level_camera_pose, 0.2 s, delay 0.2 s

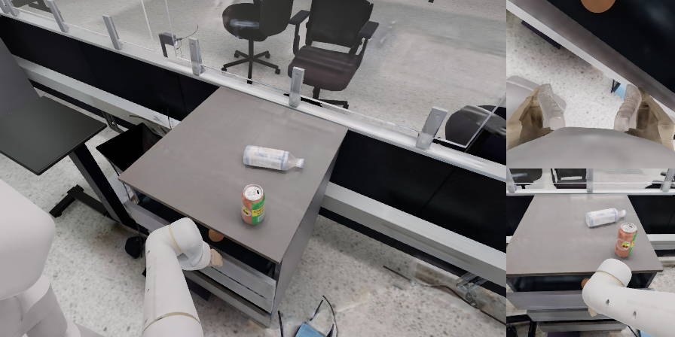R -151 873 362, 15 97 19, 98 -17 6, 84. Camera 735, 0 75 66, 100 0 0
R462718340515597519598483506084

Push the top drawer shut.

R464719344516597521598483506085
